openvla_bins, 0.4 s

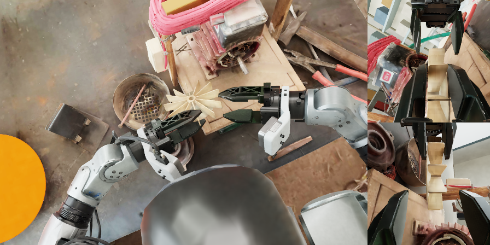R 79 -32 552, -94 -2 34, -25 -63 -74, 50. L 26 -7 548, 89 -45 7, 25 62 75, 20. Camera 670, 0 -19 -98

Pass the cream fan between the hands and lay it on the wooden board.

123 128 130 128 128 128 157 128 128 128 128 128 128 0
